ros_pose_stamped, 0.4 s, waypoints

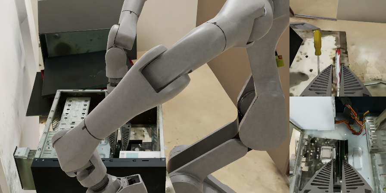R 248 140 43, -6 32 -95, 99 17 -1, 24. L 114 479 26, -42 -3 -91, -35 93 14, 25. Base. Camera -7 1151 978, 13 -82 -56, -99 -16 0
right_pose: {position: {x: 0.2485, y: 0.1397, z: 0.0434}, orientation: {x: -0.637, y: -0.753, z: -0.103, w: 0.129}}
right_gripper: {position: 0.0236}
left_pose: {position: {x: 0.1139, y: 0.4788, z: 0.0258}, orientation: {x: 0.191, y: -0.957, z: -0.030, w: 0.216}}
left_gripper: {position: 0.0250}
base: {forward: 0.0000, left: 0.0000, turn_left: 0.000}

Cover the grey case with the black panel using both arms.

right_pose: {position: {x: 0.2428, y: 0.1401, z: 0.0676}, orientation: {x: -0.634, y: -0.756, z: -0.101, w: 0.131}}
right_gripper: {position: 0.0270}
left_pose: {position: {x: 0.1065, y: 0.4785, z: 0.0539}, orientation: {x: 0.191, y: -0.955, z: -0.032, w: 0.224}}
left_gripper: {position: 0.0253}
